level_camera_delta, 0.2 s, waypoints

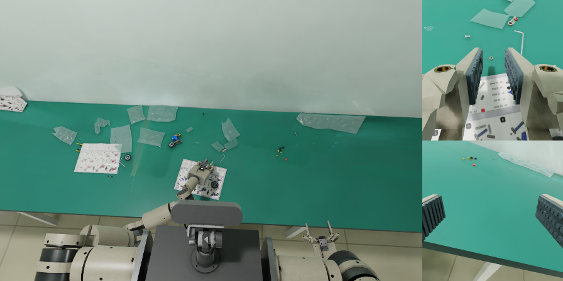R 453 1156 231, 6 35 93, 96 -29 5, 76. L -7 1217 536, 31 63 71, 91 0 -40, 21. Camera 1274, 0 88 48, 100 0 0

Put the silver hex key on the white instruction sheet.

L539504510499511500499
